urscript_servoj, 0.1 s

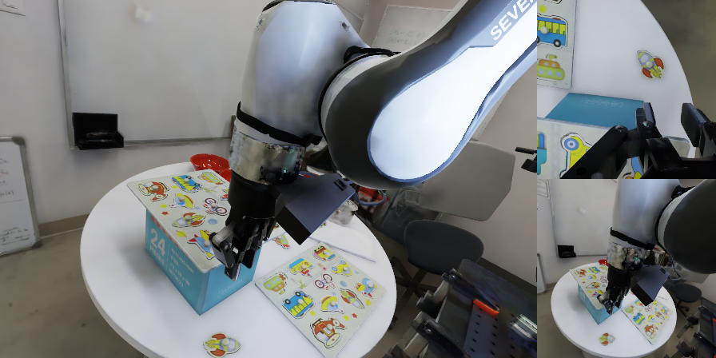R joints 18 24 11 -132 -16 153 35, 446 267 194, 0 -3 -100, -15 99 -3, 31. Camera 254 499 485, 56 -72 -42, -69 -68 24
servoj([0.3210, 0.4154, 0.1992, -2.3020, -0.2714, 2.6729, 0.6080])
rq_move(164)

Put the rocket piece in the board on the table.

servoj([0.3965, 0.4943, 0.1158, -2.3383, -0.3058, 2.8279, 0.7823])
rq_move(167)
